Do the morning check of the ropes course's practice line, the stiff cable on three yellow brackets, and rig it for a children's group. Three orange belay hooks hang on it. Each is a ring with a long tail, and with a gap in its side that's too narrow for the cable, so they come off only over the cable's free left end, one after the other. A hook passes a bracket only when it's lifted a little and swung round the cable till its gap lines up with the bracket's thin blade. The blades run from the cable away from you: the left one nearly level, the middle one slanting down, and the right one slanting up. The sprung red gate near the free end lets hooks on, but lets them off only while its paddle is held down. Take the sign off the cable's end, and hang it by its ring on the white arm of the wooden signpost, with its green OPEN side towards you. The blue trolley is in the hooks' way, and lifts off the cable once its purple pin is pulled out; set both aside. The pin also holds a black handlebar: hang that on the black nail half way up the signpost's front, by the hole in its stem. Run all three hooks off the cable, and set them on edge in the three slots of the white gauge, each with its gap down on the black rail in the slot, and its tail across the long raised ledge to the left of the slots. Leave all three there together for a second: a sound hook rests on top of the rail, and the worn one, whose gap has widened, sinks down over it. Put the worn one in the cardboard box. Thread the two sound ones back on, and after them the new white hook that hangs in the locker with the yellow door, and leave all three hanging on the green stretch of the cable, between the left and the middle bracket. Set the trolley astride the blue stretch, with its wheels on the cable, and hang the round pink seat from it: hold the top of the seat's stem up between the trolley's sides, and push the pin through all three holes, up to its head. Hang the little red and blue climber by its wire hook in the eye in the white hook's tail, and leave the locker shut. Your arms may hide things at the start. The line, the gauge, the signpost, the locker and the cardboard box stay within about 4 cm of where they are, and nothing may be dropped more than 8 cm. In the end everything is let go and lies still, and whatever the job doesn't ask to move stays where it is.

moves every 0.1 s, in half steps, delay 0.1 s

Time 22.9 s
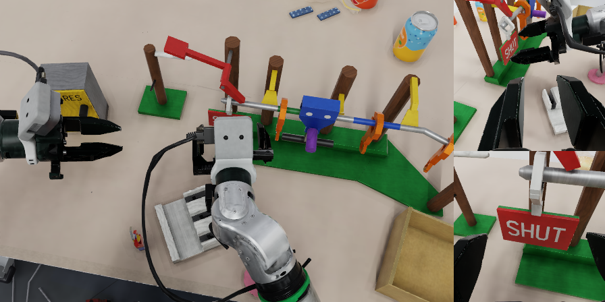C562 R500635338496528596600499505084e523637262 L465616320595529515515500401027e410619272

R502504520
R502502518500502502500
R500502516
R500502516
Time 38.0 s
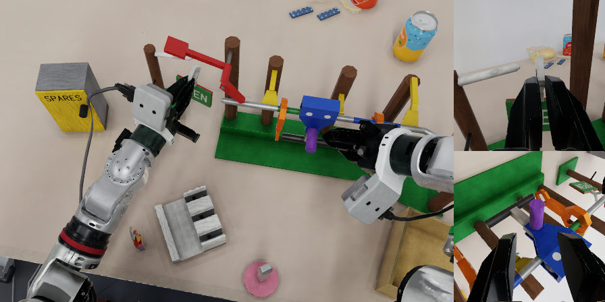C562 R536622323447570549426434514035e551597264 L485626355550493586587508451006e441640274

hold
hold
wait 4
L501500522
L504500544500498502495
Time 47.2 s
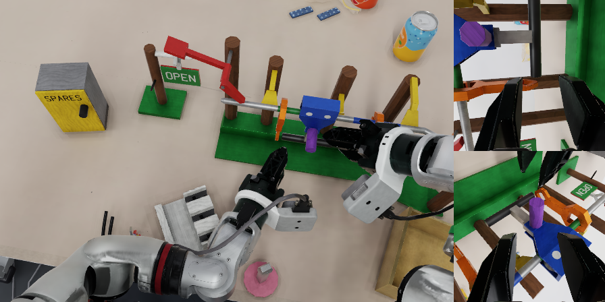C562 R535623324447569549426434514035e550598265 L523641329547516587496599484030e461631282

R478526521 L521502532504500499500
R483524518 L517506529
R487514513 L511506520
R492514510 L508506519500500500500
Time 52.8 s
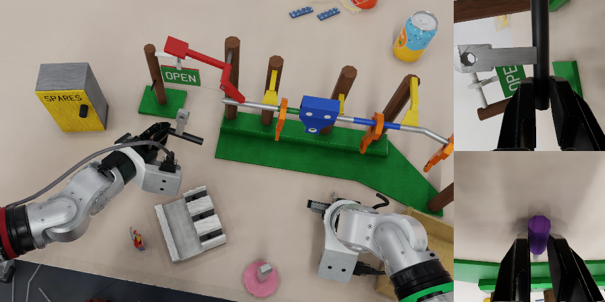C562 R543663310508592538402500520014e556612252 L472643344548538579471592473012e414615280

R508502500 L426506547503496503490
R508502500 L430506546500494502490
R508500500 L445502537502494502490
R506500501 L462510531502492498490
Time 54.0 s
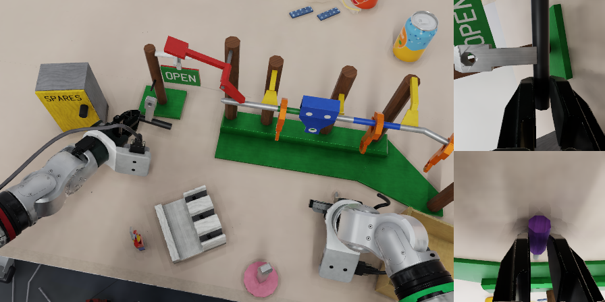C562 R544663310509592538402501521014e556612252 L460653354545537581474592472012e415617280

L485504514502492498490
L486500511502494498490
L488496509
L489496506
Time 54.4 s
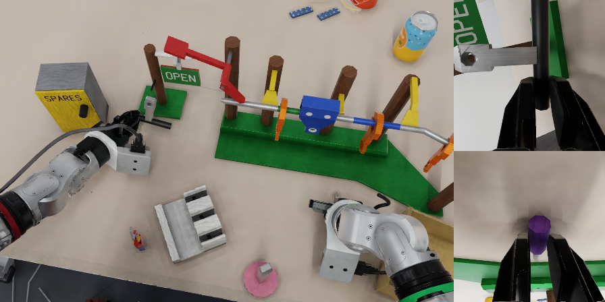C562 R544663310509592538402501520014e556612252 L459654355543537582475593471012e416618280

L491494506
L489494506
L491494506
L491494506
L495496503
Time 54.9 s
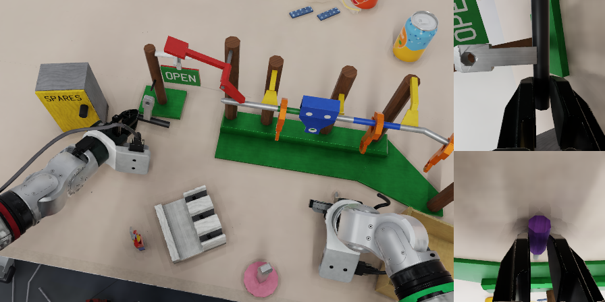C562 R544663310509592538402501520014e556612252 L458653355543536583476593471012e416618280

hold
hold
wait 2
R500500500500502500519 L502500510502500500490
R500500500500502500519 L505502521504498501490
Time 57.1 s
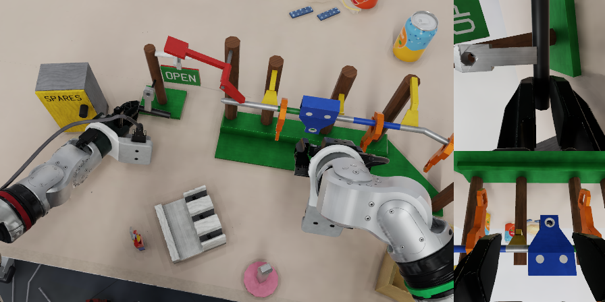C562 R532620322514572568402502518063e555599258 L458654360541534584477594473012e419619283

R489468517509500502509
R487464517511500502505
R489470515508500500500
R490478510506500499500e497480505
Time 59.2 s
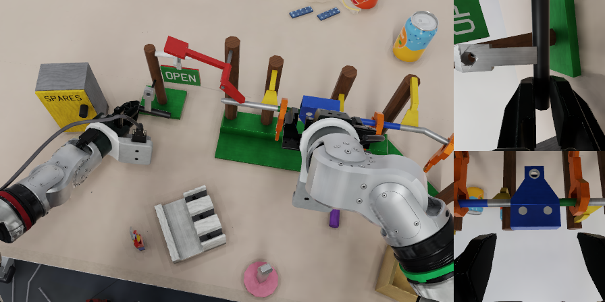C562 R529611326514565574402501518069e553595261 L459654360542534584477594473012e419619283

hold
L499502504
L500504510
L501504516
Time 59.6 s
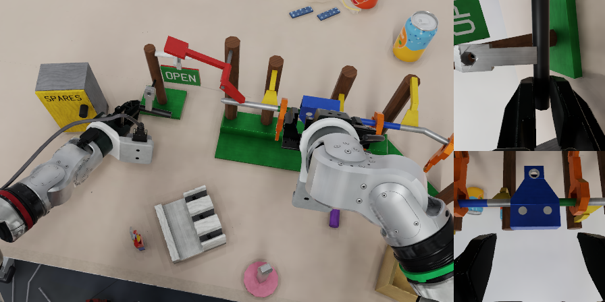C562 R529611326514565574402501518069e553595261 L459654361541534584477594473012e421619283

L502504518
L499502513
L501504512
L503504514
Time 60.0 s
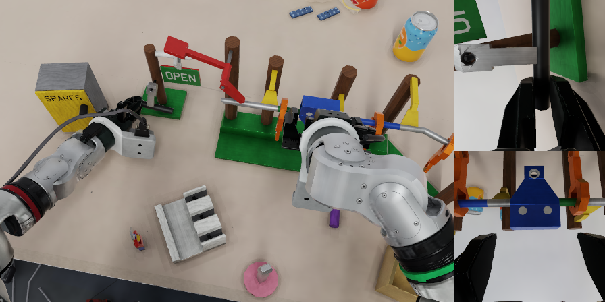C562 R529611326514565574402501518069e553595261 L459654363541535584477594473012e423620285

L503504516
L499504515
L498504509
L497502505
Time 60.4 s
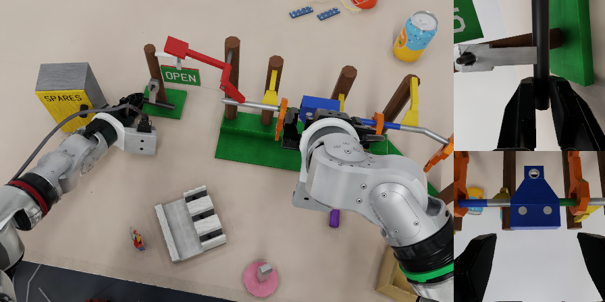C562 R529611326514565574402501518069e553595261 L460655366541534584477594473012e425620286

hold
hold
hold
R503516524502500500500 L502502500
R508534545
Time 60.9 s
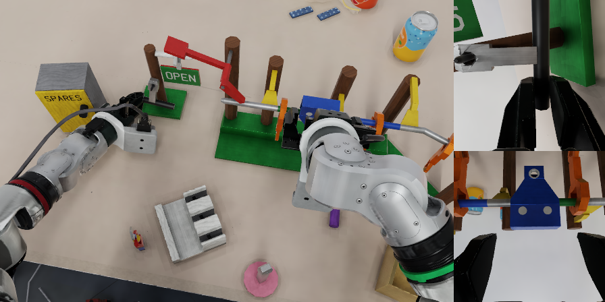C562 R529611327513565575402500518069e552596262 L460655366542534584477594473012e426620286

R513540550 L502502500500502500524
R520538543 L500502500500502500524
R514524526 L496496482500500500519
R508514510 L492488465
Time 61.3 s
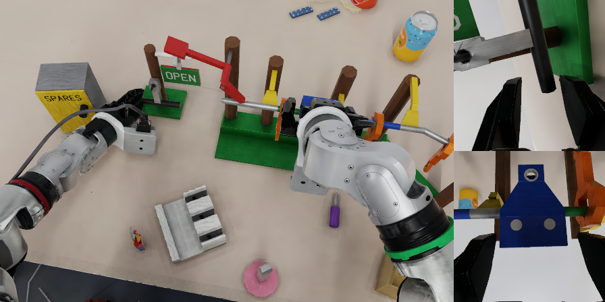C562 R530617335514565575402500519069e550598265 L459655364542534584476593474035e423619284

R504506501 L490476443
L492464434499500496500
L495468448
L514450462491502488500
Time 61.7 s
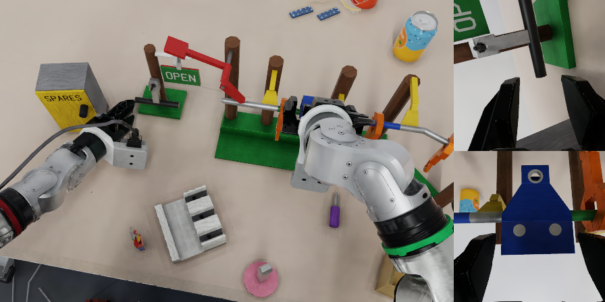C562 R531617335514565575402500519069e550598265 L457651355542535584475593474035e415616280

L522438471482502485500
L520430471480502484500
L529426473477504480487
L532424477477504478487
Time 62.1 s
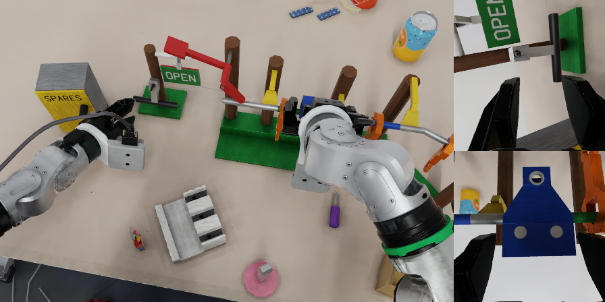C562 R531617335514565575402500519069e550598265 L461639350547540578483591463027e411610278

L530424479477504480492
L528424479475502481490
L528422479475502481490
L528424479475502481494
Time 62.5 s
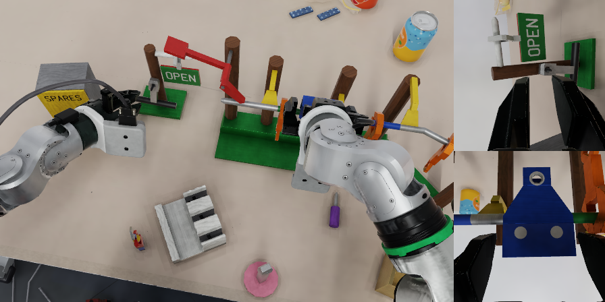C562 R531618335514565575402500519069e550598265 L466627347552545572491587452014e410605279

L526426478475504481493
L524426478473502481494
L524428480475502481500
L525428482473502481496
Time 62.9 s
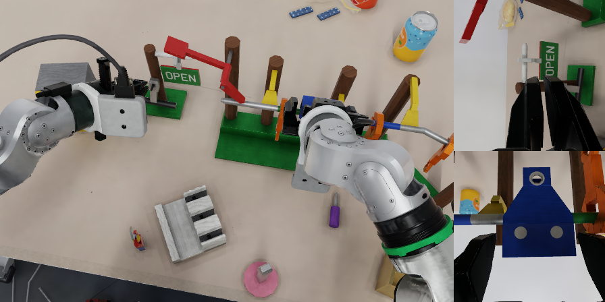C562 R531618335514565575402500519069e550598265 L472613343560549563499580440002e413599281

L527428482473504479500
L523432485473502479500
L526436498469498480500
L531442512469496480500
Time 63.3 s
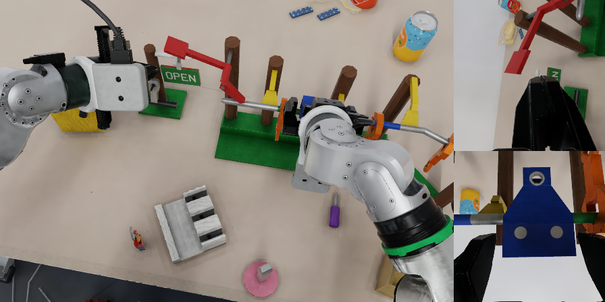C562 R531618335514565575402500519069e550598265 L478601340566550555504571430000e417596285

L524456517472494484500
L507494531478492493500
L500512537487492497500
L500520539492492500500
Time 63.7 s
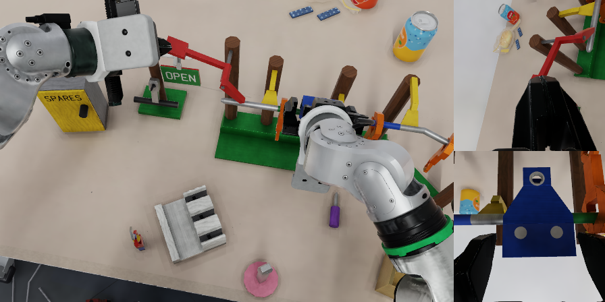C562 R531618335514565575402500519069e550598265 L482597345568553550511560421000e424593290

L499512535498494500500
L500506527
L499506523500496502500
L500504518
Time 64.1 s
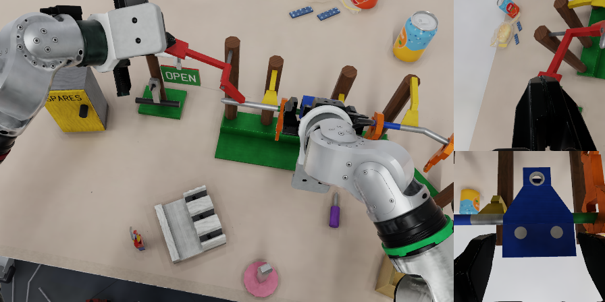C562 R531618335514565575402500519069e550598265 L482599349567554551513559421000e426594292

L502504518500496500500
L502502518
L501502516500498500500
L500498510
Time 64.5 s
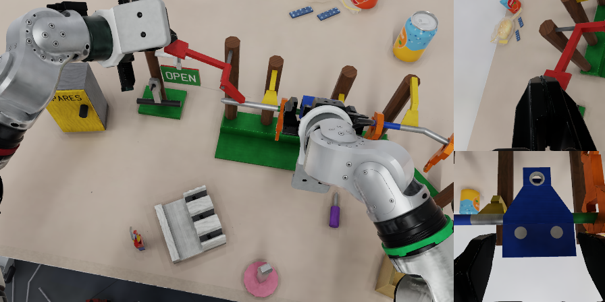C562 R531618335514565575402500519069e550598265 L482600352565555552515559420000e428594292

L499498504
L500496502
L500496502
L500496502
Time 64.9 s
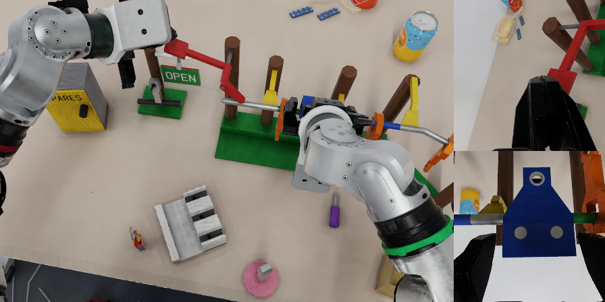C562 R531618335514565575402500519069e550598265 L482601353565555553515559420000e429594293

L502496500
hold
hold
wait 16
R500500500502500500474
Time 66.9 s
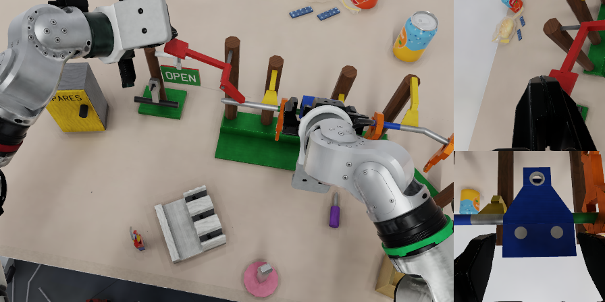C562 R531618335514565575402500519069e550598265 L482600353565554553515559421000e429594293

R500500500500500500474
R500498500502500500485
R498498500500500500492
R498498500500500500492
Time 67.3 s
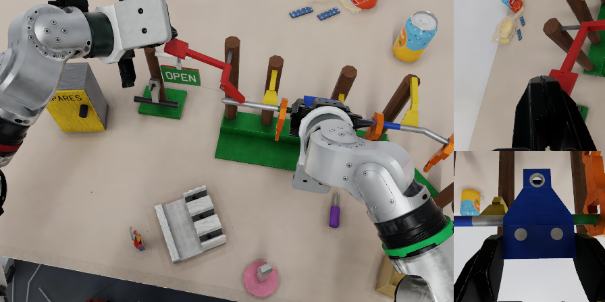C562 R531617335515565575402501519052e550597265 L482600353565554553515559421000e429594293

R498498500500500500492
R498470500
R498442500
R495430485
R493438469
R490474455495508513490
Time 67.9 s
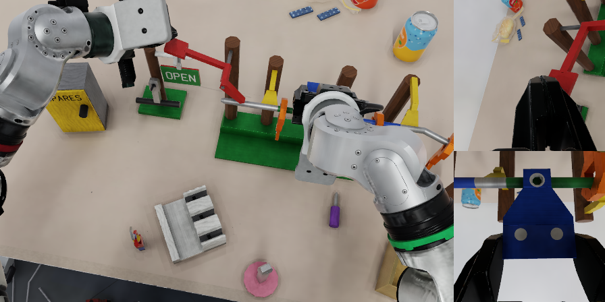C562 R531607334516564575402501520052e550594265 L482600353565554553515559421000e429594293

R485504448491516523490
R485524458486524532490
R488528472487526534490
R492530483485528536490e506498490
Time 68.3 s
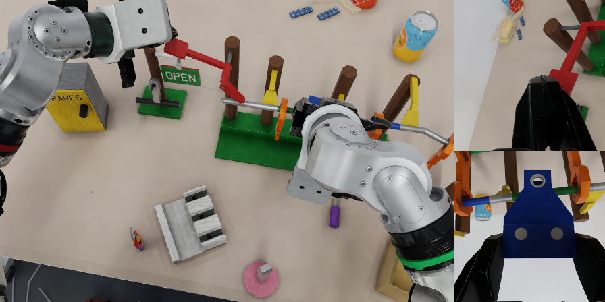C562 R530609326515571569406489532052e551594263 L482600353565554553515559421000e429594293

R493534485485528536490e506494489
R497536484485530536490
R495540485483528536490
R497538486485530534490
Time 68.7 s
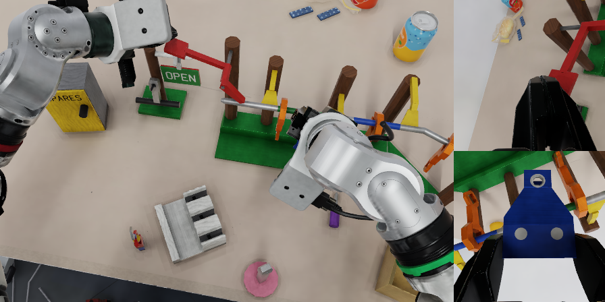C562 R529615324511579560417475549052e552594261 L482600353565554553515559421000e429594293

R497534488485530534490
R493532487487528536490e505496493
R493532487487528536490e506490490
R497538484483530534490
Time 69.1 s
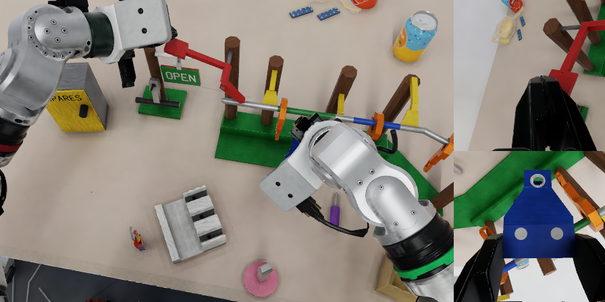C562 R529621322504586551435463567052e553596260 L482600353565554553515559421000e429594293

R493540487483530536490
R495536487485530536490
R494532489485528536490
R492528490487528536490
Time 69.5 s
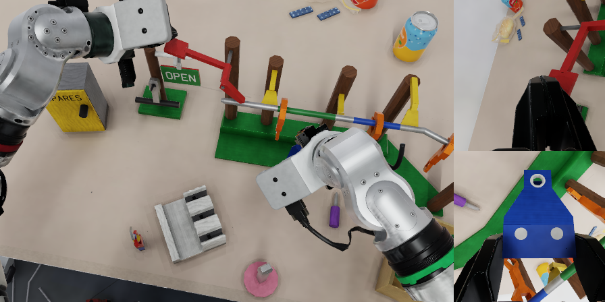C562 R529628319496590543453460579052e554597259 L482600353565554553515559421000e429594293

R494528489487530536490e505502493
R495530489487530536490e506502490
R497534486485530534490
R493536487485528534490
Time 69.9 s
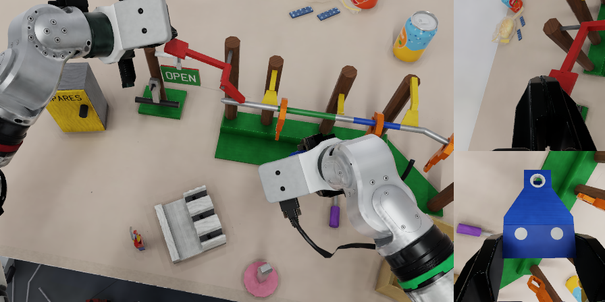C562 R528633317484591537476460588052e555599258 L482600353565554553515559421000e429594293

R495532489485530534490
R496528491487530536490
R496528491487530536490
R494526491489530535490
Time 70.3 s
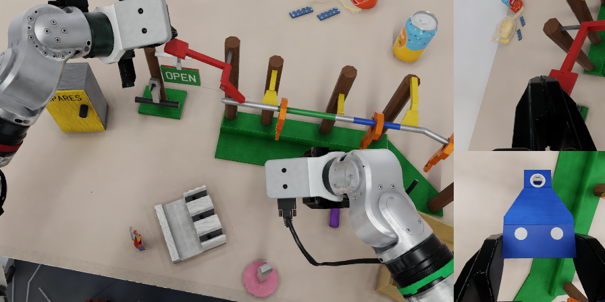C562 R528641314471590532503468595052e555603256 L482600353565554553515559421000e429594293

R494526493489530533490
R494526493487530534490
R494526493487530536490
R496526491487530536490
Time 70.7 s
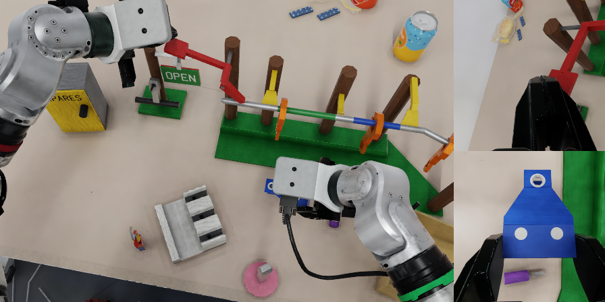C562 R528647312460586531526479594052e556607254 L482600353565554553515559421000e429594293

R494526491489528535490
R494528493489528535490
R492530493489530535490
R495534495490524529490
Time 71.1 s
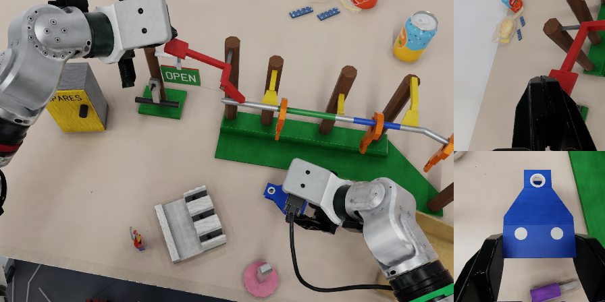C562 R527654310449580532545493589052e556612251 L482600353565554553515559421000e429594293

R495532497495518522490
R498528500497512515490
R496522499498508511490
R496516501500506508490
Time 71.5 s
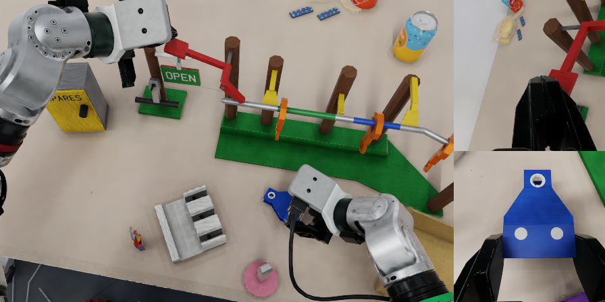C562 R527659309446577533551499586052e556615250 L482600353565554553515559421000e429594293

R498514500499502506490
R496514501
R498516500
R497518497
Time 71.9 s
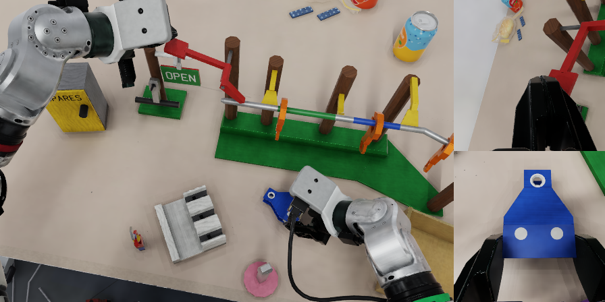C562 R527661310444576534553501585052e555617250 L482600353565554553515559421000e429594293

R499518496
R497512497
R498506498
hold
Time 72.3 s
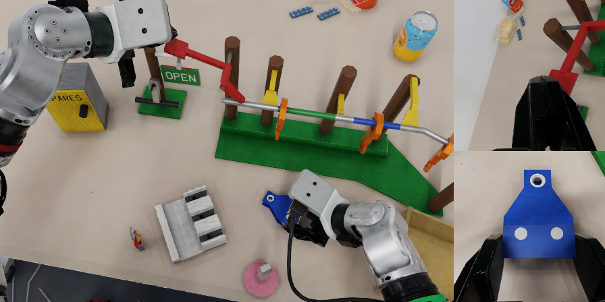C562 R527663309444576534553501585052e555618250 L482600353565554553515559421000e429594293

hold
hold
hold
hold
hold
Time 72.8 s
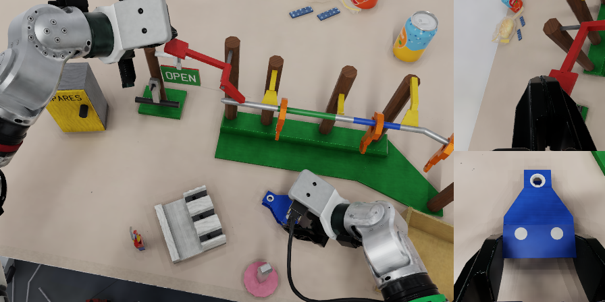C562 R527664309444576534552501585052e555618250 L482600353565554553515559421000e429594293

R498500498500500500517
R498500498500500500517
R500500498500500500512
hold
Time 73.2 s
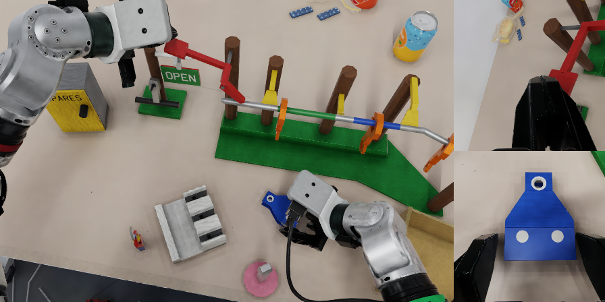C562 R526663309444575534552501585067e555618249 L482600353565554553515559421000e429594293

hold
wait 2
R516474490
R531448481
R519424486501498494460
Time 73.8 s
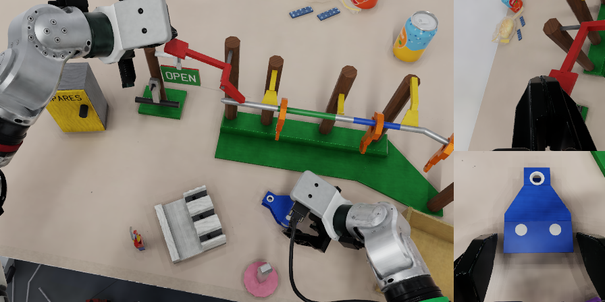C562 R531658307446577534553499585061e556614249 L482600353565554553515559421000e429594293

R495416497503496487460
R483434506507488476472
R487458507510482469491
R492480508511478465500
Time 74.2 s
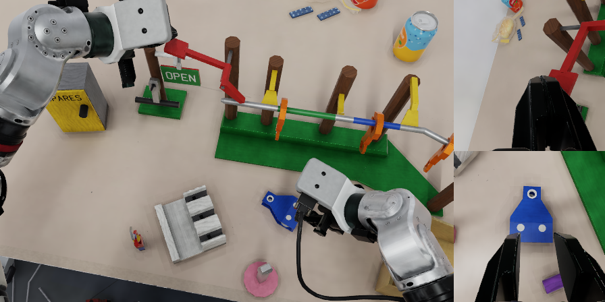C562 R528647309454582534545488589027e558608249 L482600353565554553515559421000e429594293

R496486509512478463500
R496488511514478460500
R497490513514478462500
R495490513514478462500
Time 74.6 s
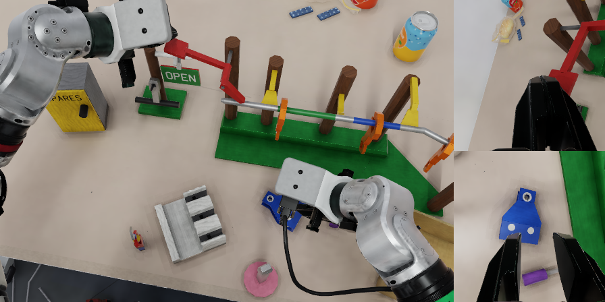C562 R527644311468587536527472592027e557604253 L482600353565554553515559421000e429594293

R495490513514478462500
R495490513516476462500
R497490513516476462500
R495490513516476462500
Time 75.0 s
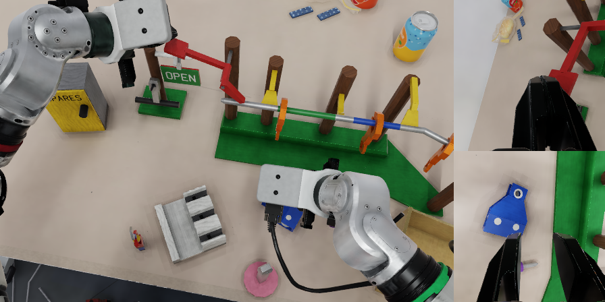C562 R526642313480589540509461591027e556602256 L482600353565554553515559421000e429594293

R493488516516476462500
R495490515514478462500
R497488515516478462500
R497490515516476462500
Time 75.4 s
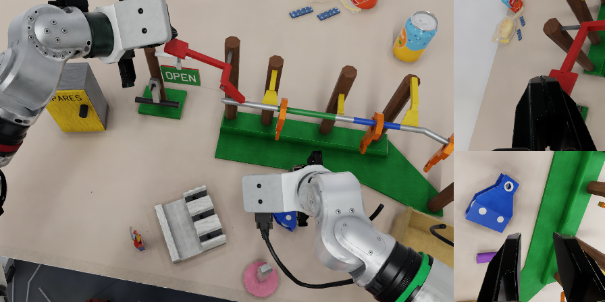C562 R524639315493588547486453587027e554599259 L482600353565554553515559421000e429594293

R496488517516476462500
R494488518516476462500
R493488516516476462500
R495488515518476459500
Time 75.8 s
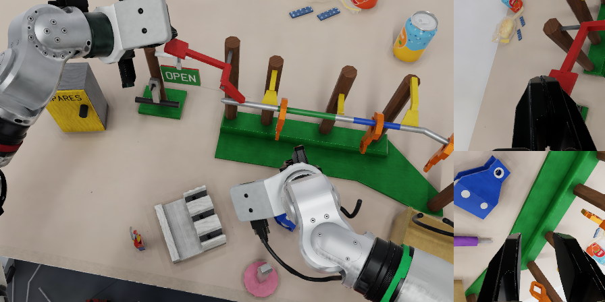C562 R523637317505584554464451579027e552597262 L482600353565554553515559421000e429594293

R495488515518474459500
R494486518518474461500
R494486518516476462500
R492486518516476462500
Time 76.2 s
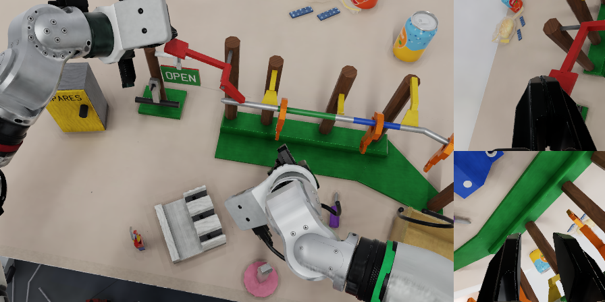C562 R522635320514576564442454567027e551595264 L482600353565554553515559421000e429594293

R493486516518474461500
R493486516518474461500
R491484516518474459500
R492484518518474459500
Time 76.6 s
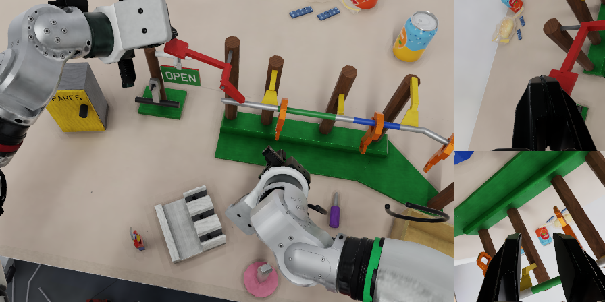C562 R520632322519566573424463553027e549594266 L482600353565554553515559421000e429594293

R494484518518476459500
R494486518518476461500
R494484518518476461500
R494484518518476459500
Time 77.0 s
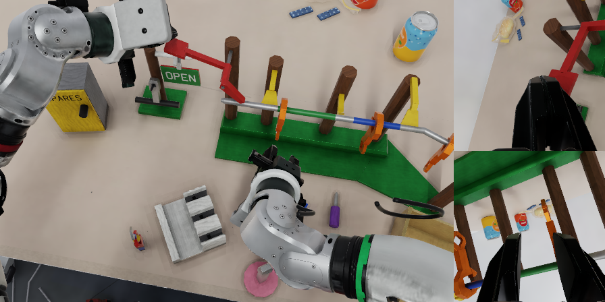C562 R519630324521554582410477538027e547592267 L482600353565554553515559421000e429594293

R492482518518474459500
R492484518518474459500
R492482518518474461500
R495488513512484473500
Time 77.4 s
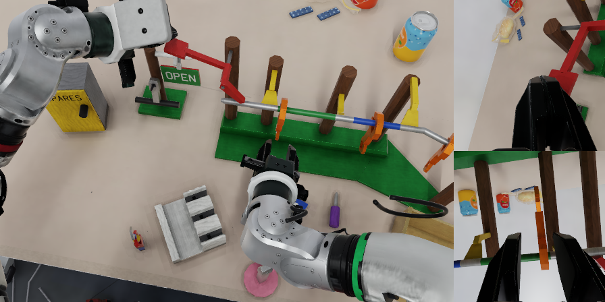C562 R517628326519542589403495523027e547591268 L482600353565554553515559421000e429594293

R498492509507492486500
R499496506505498493500
R499494506
R501496506
